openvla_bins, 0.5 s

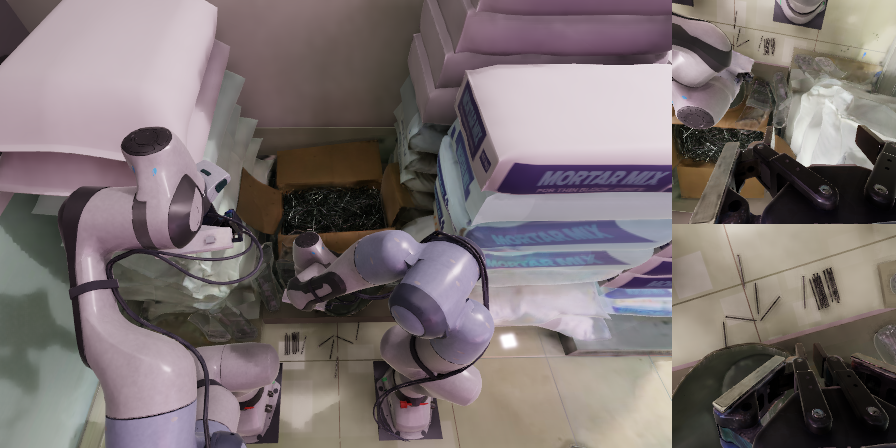R -84 283 1217, -1 70 71, -97 -17 15, 15. L -280 41 802, -3 47 88, -98 15 -12, 88. Camera 1379, 2 -54 -84

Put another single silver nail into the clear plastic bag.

108 176 154 155 127 129 46 128 128 128 128 128 128 255
